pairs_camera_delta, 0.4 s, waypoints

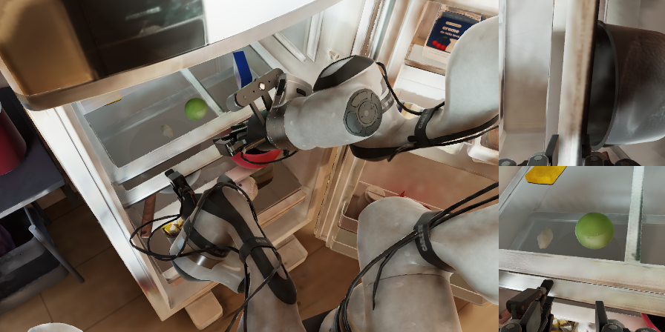R -45 -60 926, -60 4 80, 67 -52 53, 51. L -184 28 1080, -54 -54 65, 21 66 72, 23. Camera 808, 0 -54 -84

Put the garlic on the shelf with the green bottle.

R: position x=+0 y=-1 z=+0 rotation rx=+0.1 ry=+0.1 rz=+0.2 grip=-1 | L: position x=-3 y=-7 z=+15 rotation rx=-0.2 ry=+0.9 rz=+0.4 grip=-23
